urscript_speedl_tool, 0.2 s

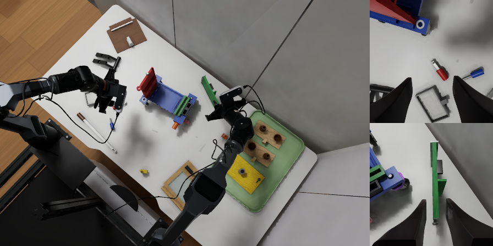R 132 1080 325, -30 71 64, 91 0 42, 26. L -265 1034 336, 21 98 7, -21 11 -97, 52. Camera 1191, 0 98 22, 100 0 0

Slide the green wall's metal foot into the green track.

speedl(in_tool([-0.001, 0.000, 0.001, 0.00, 0.00, 0.00]), a=5) # right
rq_move(189) # right
speedl(in_tool([0.026, 0.036, -0.010, 0.11, 0.04, 0.68]), a=5) # left
rq_move(123) # left
